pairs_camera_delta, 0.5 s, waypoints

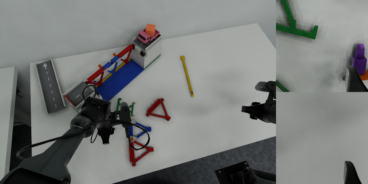R 407 64 650, 7 2 100, 99 15 -7, 30. L -115 138 713, 0 43 90, 14 89 -43, 28. Camera 740, 0 -43 -90

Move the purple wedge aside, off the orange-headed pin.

R: position x=+0 y=+0 z=+0 rotation rx=-0.3 ry=+0.0 rz=+0.0 grip=+1 | L: position x=+0 y=+10 z=+21 rotation rx=-0.2 ry=-0.2 rz=-0.5 grip=-1
